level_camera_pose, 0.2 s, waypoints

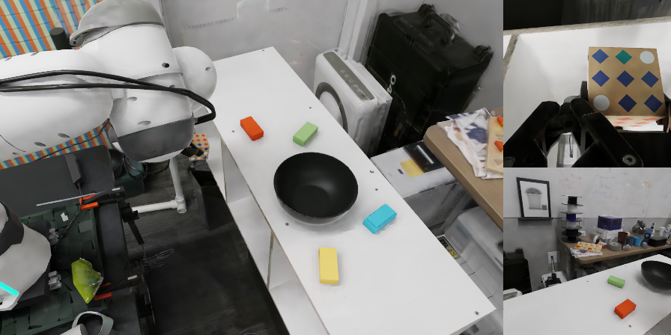R -166 842 787, 53 83 18, -29 -2 96, 58. Camera 974, 0 77 64, 100 0 0
R458711447553583518471498596058

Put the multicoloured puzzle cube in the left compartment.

R465720452559579516475499597018
